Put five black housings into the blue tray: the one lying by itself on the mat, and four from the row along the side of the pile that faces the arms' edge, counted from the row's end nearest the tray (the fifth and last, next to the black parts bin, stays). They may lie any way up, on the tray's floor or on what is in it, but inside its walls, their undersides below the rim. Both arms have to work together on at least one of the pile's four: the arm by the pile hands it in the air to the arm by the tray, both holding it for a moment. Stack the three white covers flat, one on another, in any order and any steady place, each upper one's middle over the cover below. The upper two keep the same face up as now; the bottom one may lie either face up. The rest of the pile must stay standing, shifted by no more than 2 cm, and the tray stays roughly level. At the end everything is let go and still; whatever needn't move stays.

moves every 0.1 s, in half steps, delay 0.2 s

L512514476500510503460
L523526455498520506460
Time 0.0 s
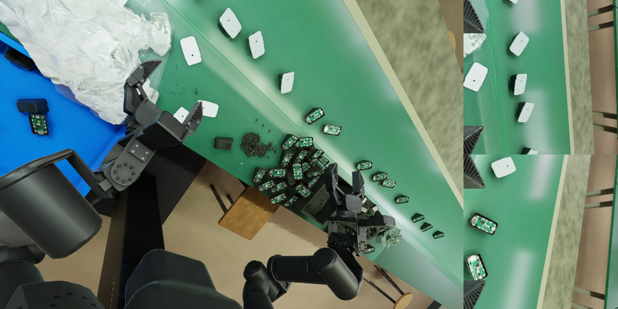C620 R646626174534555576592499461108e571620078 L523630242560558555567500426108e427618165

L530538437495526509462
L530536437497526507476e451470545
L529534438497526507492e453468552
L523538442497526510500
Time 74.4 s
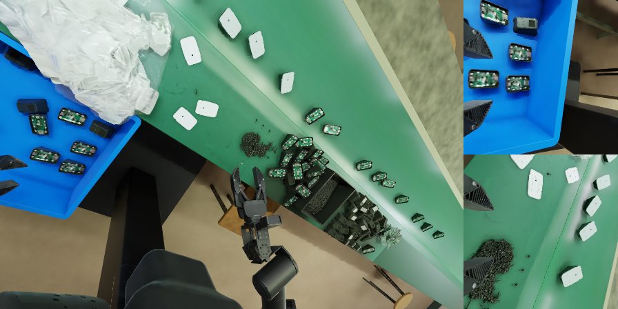C620 R572656167512568573599500484063e574594041 L420671180545584470445499416056e409541222

L579490507498508496500
L572490509501506496500
L572490506499506494500
L573490505498506496500
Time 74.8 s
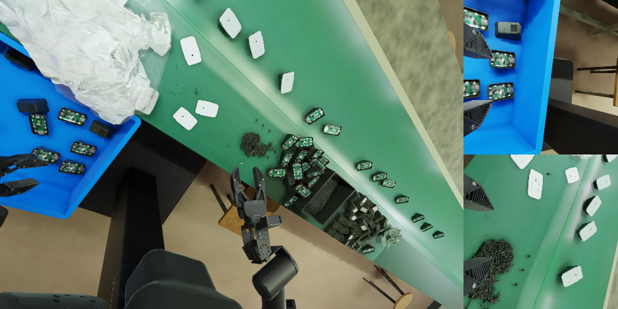C620 R572656167512568573599500484063e574594041 L433669181546583467442500418056e411538223

L581490508498506496500
L551492507
L551492507501504496500
L560492505500506497500
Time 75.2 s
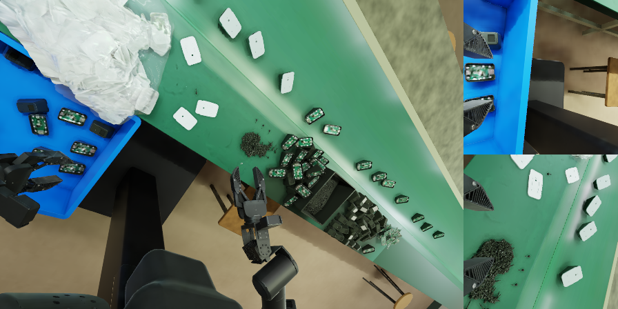C620 R572656167512568573599500484063e574594041 L446668181546581464440499420056e413535224

L580488505499508494500
L551492507500504497500
L551492507500504497500
L562492506500506497500
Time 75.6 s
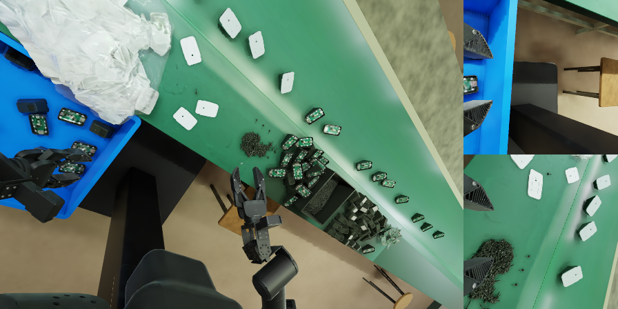C620 R572656167512568573599500484063e574594041 L458666182546580462437500422056e413535224

L582486506499508494500
L553490504498504496500
L553492507499504494500
L562492506500506497500
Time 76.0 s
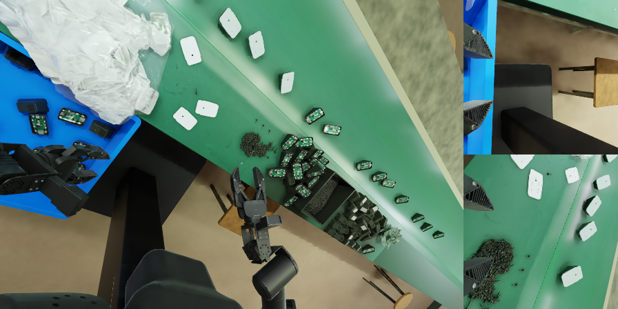C620 R572656167512568573599500484063e574594041 L469665182546579460435499424056e413536224

L581488508499506494500
L553490507499504494500
L552492511501504496500
L562494516498506499500
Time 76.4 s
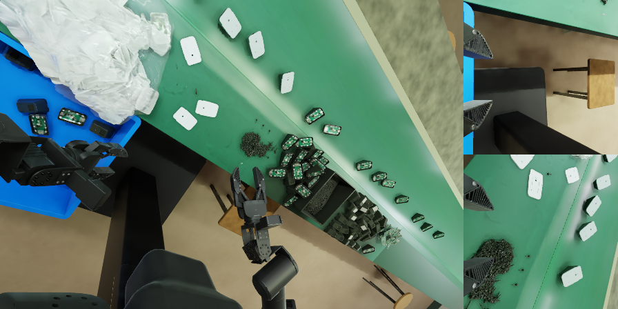C620 R572656167512568573599500484063e574594041 L480664183546578457432500427056e412540224

L582490519499506494500
L553492517
L551492520506502502500
L558496526509502507500
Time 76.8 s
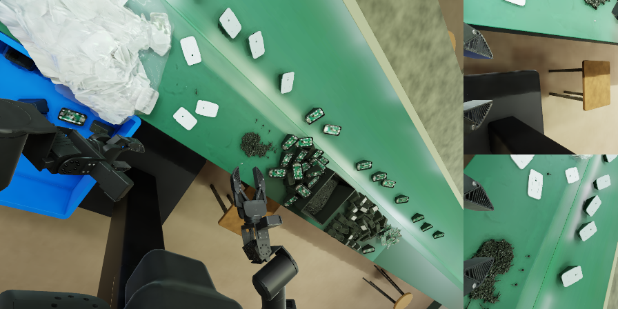C620 R572656167512568573599500484063e574594041 L491663185546577455430500429056e409547223

L582488529512502504500
L552492518506502502500
L554490525507502501500
L555498537509502507500
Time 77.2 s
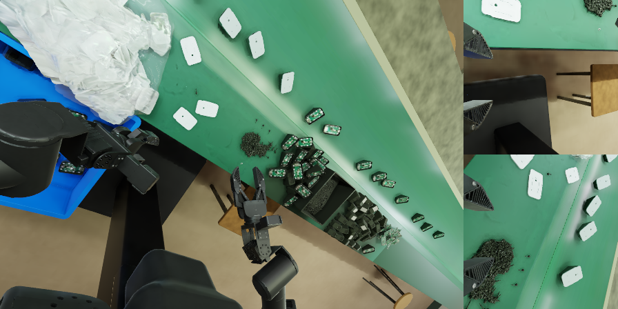C620 R572656167512568573599500484063e574594041 L501663189540582459429499430056e408560220

L577490541512500504500
L556490527507500501500
L551496523504500501500e530578485
L552506534508502506500
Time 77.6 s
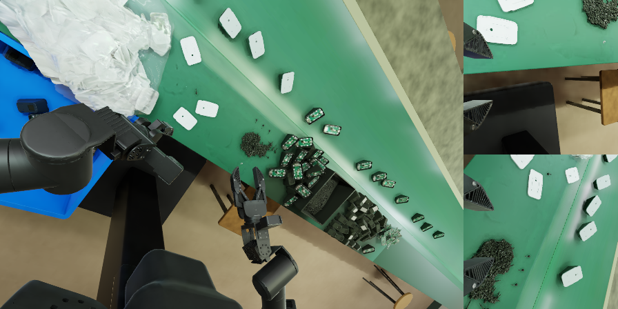C620 R572656167512568573599500484063e574594041 L511663196536586464428500430056e410579215

L562504534508500506500
L546500526507500503500
L532510518506502502500
L522520515506502505500
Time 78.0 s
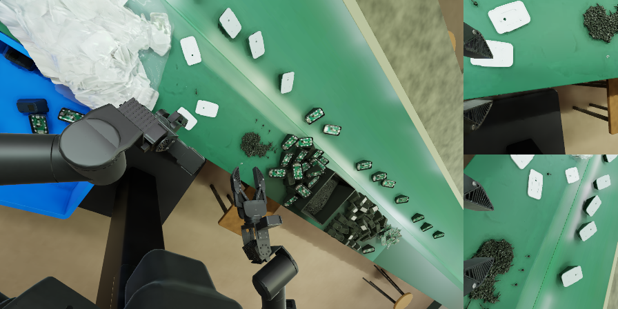C620 R572656167512568573599500484063e574594041 L520664202531589468428500431056e418592214

L520522513503500505500
L517516511502500504500
L513514510503500502500
L511510506
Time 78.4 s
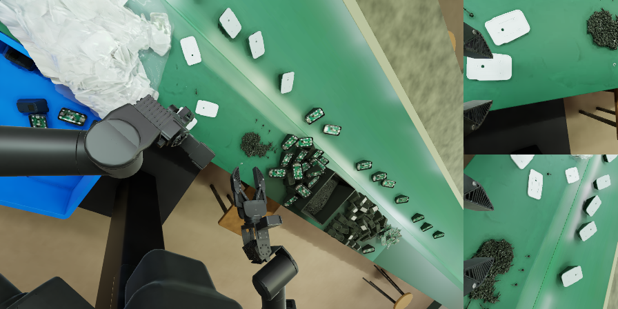C620 R572656167512568573599500484063e574594041 L524668204528591470427500431056e424596215

L508510506503500502500
L508510509
L509510505502502504500
L508508506
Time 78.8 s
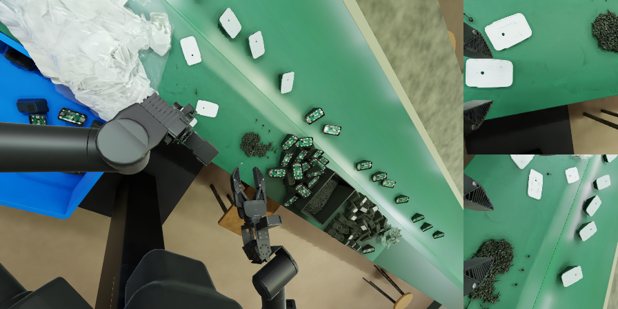C620 R572656167512568573599500484063e574594041 L526670205527592472427501431056e427598216

L506504502
hold
hold
hold
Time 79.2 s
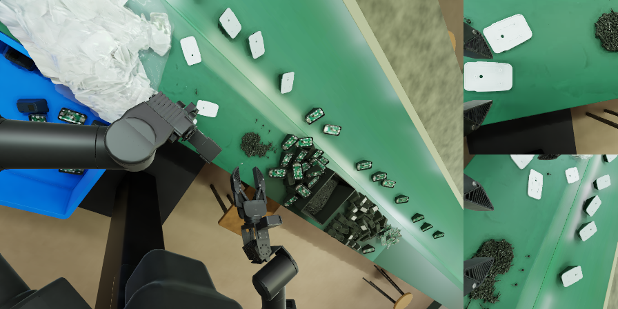C620 R572656167512568573599500484063e574594041 L527672206525593473427500432056e429599216

hold
L500504503
L500510503
L500510503
L502510501
L502512501
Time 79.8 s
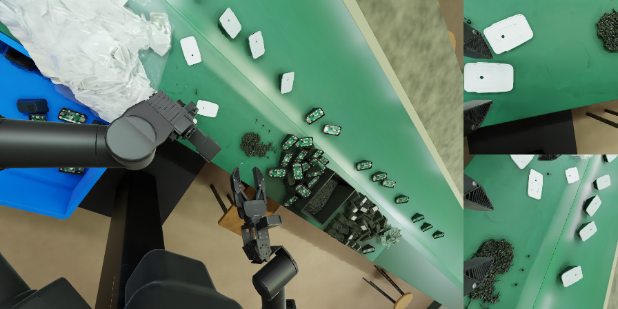C620 R572656167512568573599500484063e574594041 L527673206525593473427500432056e429599216

L502510501
L500512503
L502512501
L500510500
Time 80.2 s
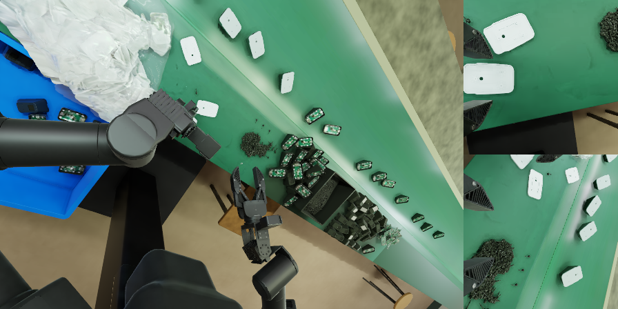C620 R572656167512568573599500484063e574594041 L527675207525593473427500432056e429600216

L500510500
L500514500
L498512499
L498510499
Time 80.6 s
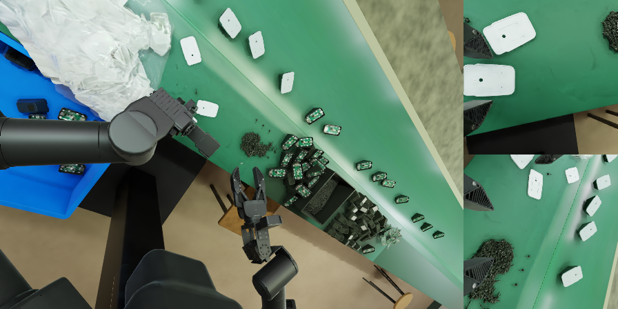C620 R572656167512568573599500484063e574594041 L527677207525593473427500432056e430601215

L500508500
L500510500
L500510500
L498512499
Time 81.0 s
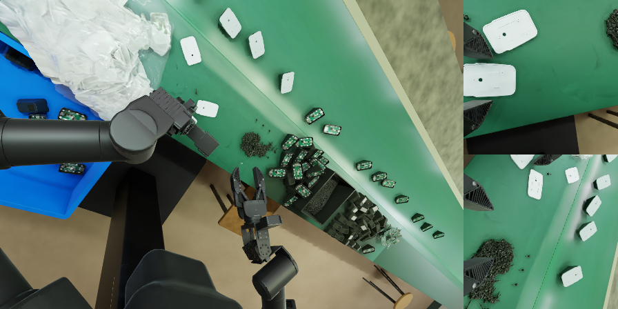C620 R572656167512568573599500484063e574594041 L527679207525593473427500432056e430601215

L498512499
L500500500
L500500500500500500500
hold
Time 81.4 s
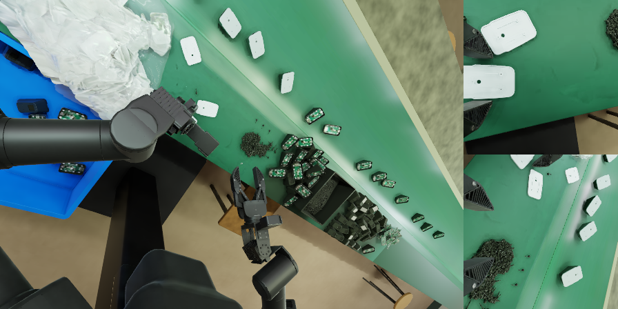C620 R572656167512568573599500484063e574594041 L528679207526593473427501432058e430601215

hold
L497500500500500500460
L497498500500500500460
L496496502500500500460
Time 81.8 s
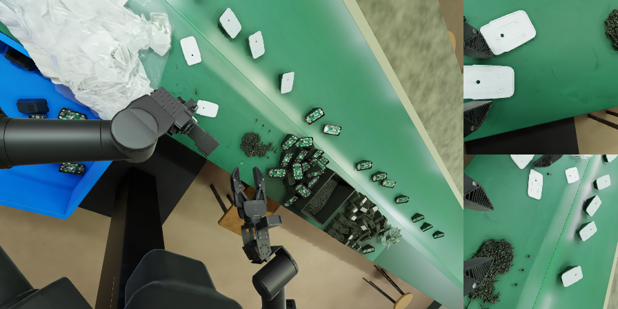C620 R572656167512568573599500484063e574594041 L528679207526592472426501432051e430601215

L498498503500498500460
L498488503502500501460
L498476503502500501460
L500458503
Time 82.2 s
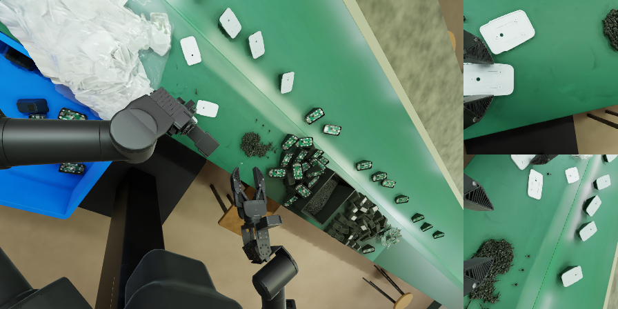C620 R572656167512568573599500484063e574594041 L528678207526593472426500432042e430601215

L500450503
L503464505
L503486505
L499498504
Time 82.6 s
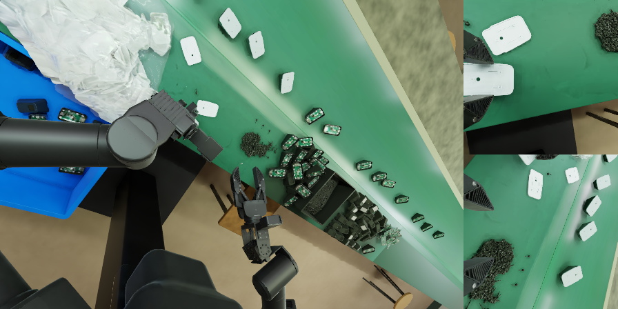C620 R572656167512568573599500484063e574594041 L528670207526593473426501433042e430599216

hold
hold
L499498504
hold
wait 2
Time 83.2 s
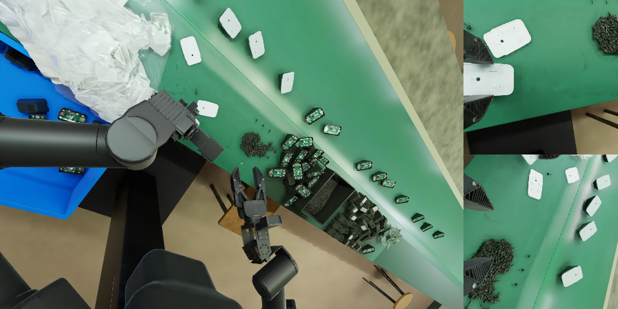C620 R572656167512568573599500484063e574594041 L528670207526593473426501432042e430600216

hold
L521500506500484500490
L541500512498466499490
L557498512498460499490
L554498515500460500490
L554504512500462497490
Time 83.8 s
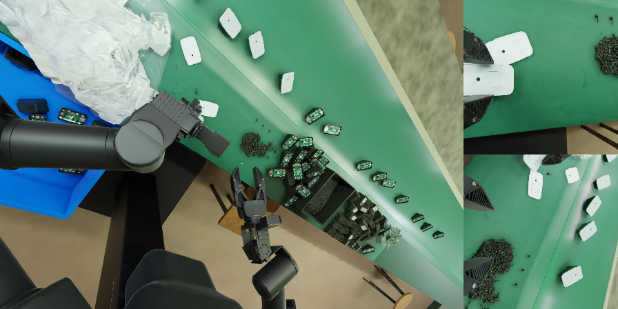C620 R572656167512568573599500484063e574594041 L534670210530593478441500419042e435604214

L551512510498462499490
L539522508499466502490
L533530506500474500490
L517530504500486500490
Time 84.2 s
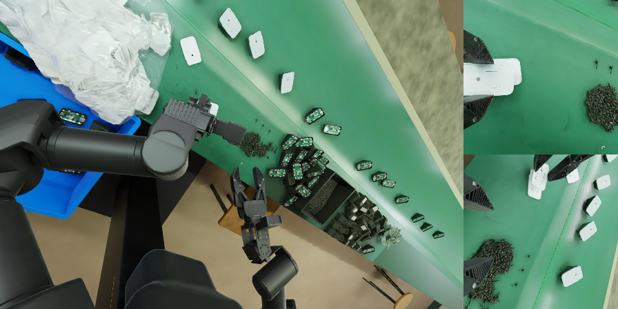C620 R572656167512568573599500484063e574594041 L543672213535593487465500406042e445612210

L506524499
L502512501500498500515
L503504500498500499515
L503500500498500499513
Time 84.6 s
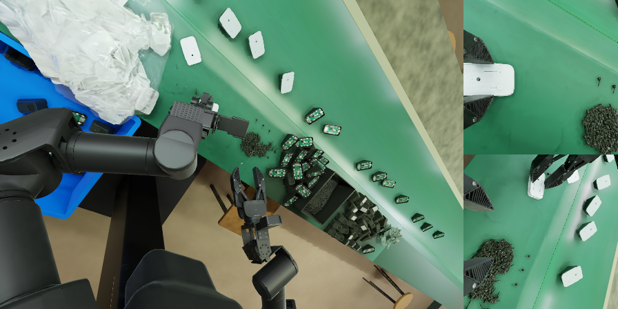C620 R572656167512568573599500484063e574594041 L545677213536593489471500404043e448615206

L500500500500500500506
L500490497e503504493
L501480498e505504497
L505466494
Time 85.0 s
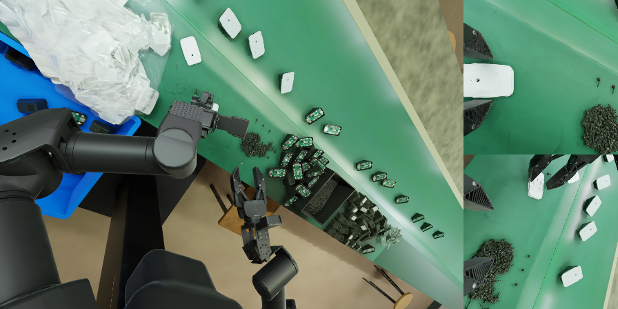C620 R572656167512568573599500484063e574594041 L545676214536593490471500404056e448615206

L503454500
L502468501
L502488501
hold
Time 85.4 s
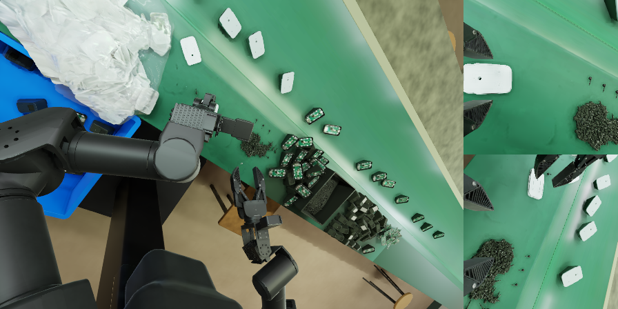C620 R572656167512568573599500484063e574594041 L546669214536593489471500404056e449614207

hold
hold
L494498521500516500500
L489494542500532500500
L485492567503534500500
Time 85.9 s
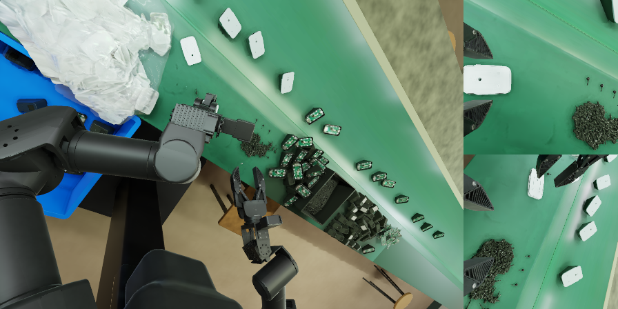C620 R572656167512568573599500484063e574594041 L546669213536592486465499406056e448612210

L488490570503536500500
L488490567503536500500
L486490568503536500500
L486490566502536501500
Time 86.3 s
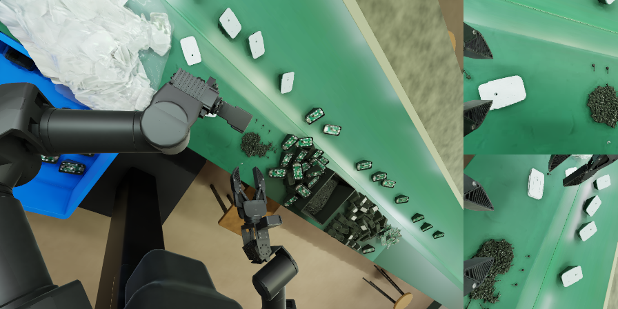C620 R572656167512568573599500484063e574594041 L543668224531592477441500419056e445605218

L486490568502536501500
L487494564501536498500
L486498563501536498500
L490500541502520501500
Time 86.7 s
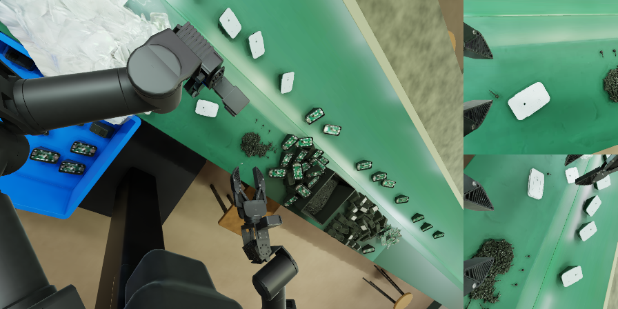C620 R572656167512568573599500484063e574594041 L540666236524592470421501439056e445599224

L494502536502518501500
L495506529500524500500
L494506536500520500500
L498504522500512500500
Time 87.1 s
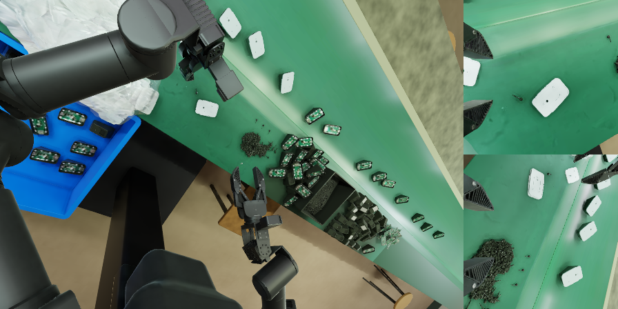C620 R572656167512568573599500484063e574594041 L538666244518593467411501454056e449595228

L500508513500512500500
L499514507500514500500
L498514509499512502500
L499512507499510502500
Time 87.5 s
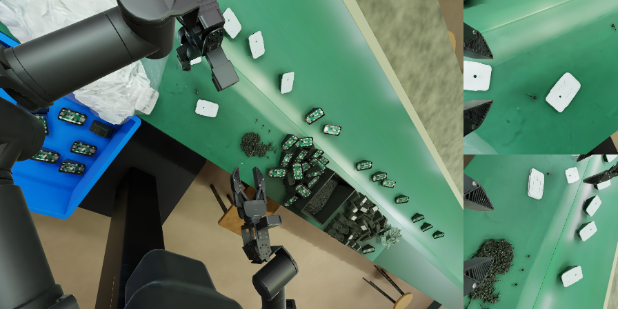C620 R572656167512568573599500484063e574594041 L537668248515593466407501463056e454594229

L501512508500510500500
L499512507500510500500e518488509
L499512507500510500500e518488509
L501506506
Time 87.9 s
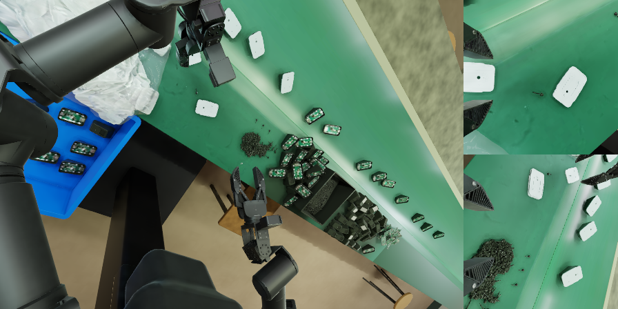C620 R572656167512568573599500484063e574594041 L537671249512593464405500469056e458594230

hold
hold
hold
hold
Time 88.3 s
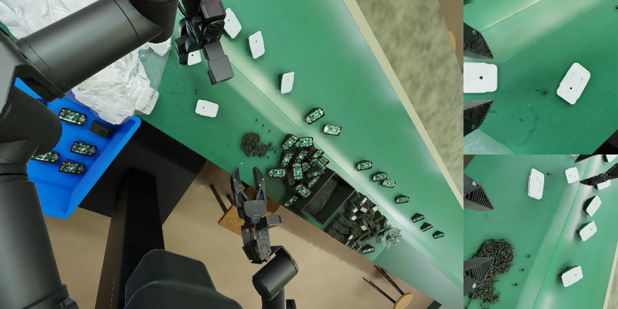C620 R572656167512568573599500484063e574594041 L537671250511593464404500472056e459593231

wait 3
L500506500
L500512500
L500510500
L500510500
L500512500
L500510500
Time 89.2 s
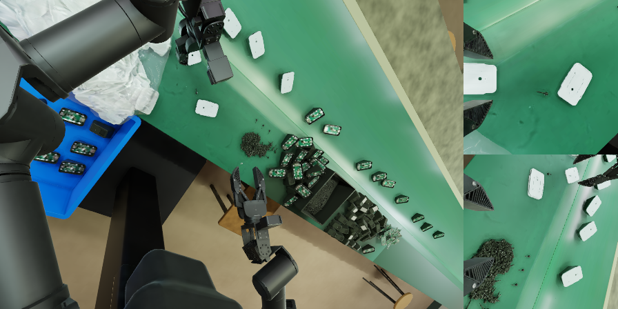C620 R572656167512568573599500484063e574594041 L537673250511593464404500472056e460593231

L500510500
L500512500
L500510500
L500510500
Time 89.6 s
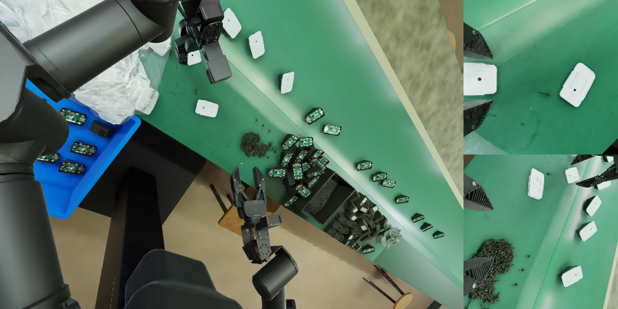C620 R572656167512568573599500484063e574594041 L537676250511593464404500472056e461593230

L500512500
L500510500
L500508500
L500508500
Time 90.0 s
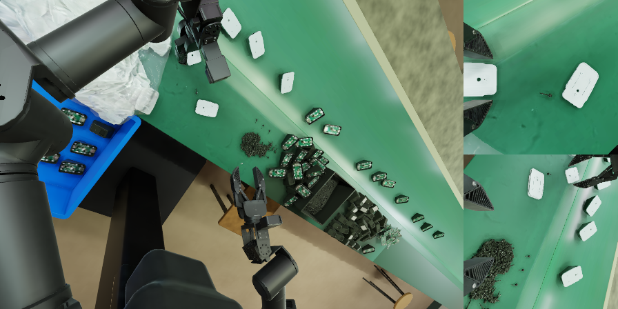C620 R572656167512568573599500484063e574594041 L537678250511593464404500472056e463594230

L500510500
L500510500
L500510500
L500500500
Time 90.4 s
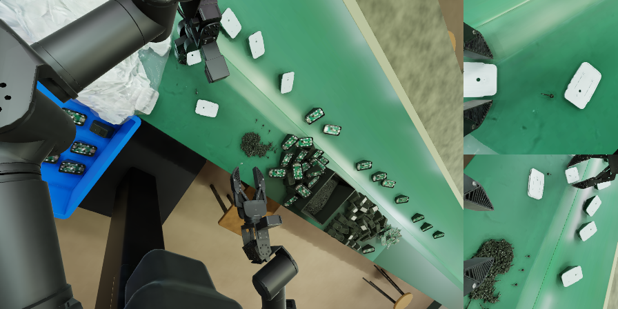C620 R572656167512568573599500484063e574594041 L537679250511593464404501472056e463594230

hold
hold
hold
L497500500500500500460
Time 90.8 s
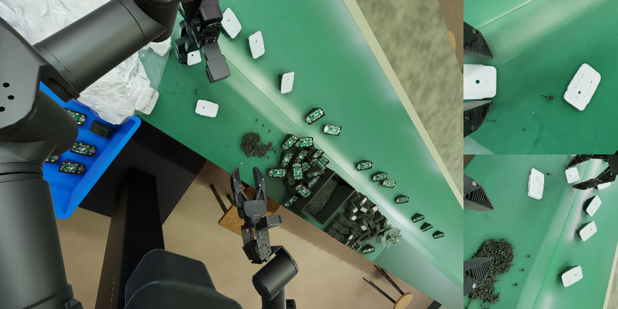C620 R572656167512568573599500484063e574594041 L538679250511593464404501472057e464594230

L497498500500500500460
L499496502500500500460
L500498500500500500460
L500486500500500500460
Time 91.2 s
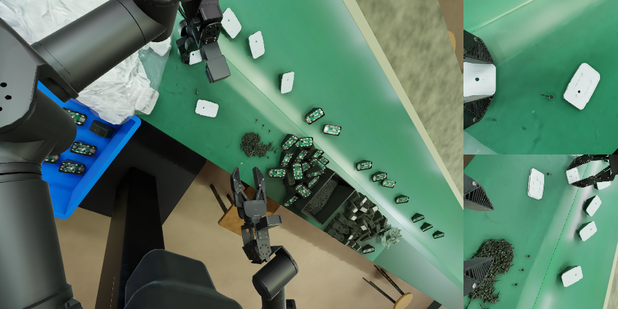C620 R572656167512568573599500484063e574594041 L538678250511593464404501473043e463594230

L500474500500500500460
L499460502
L500450503
L500466503
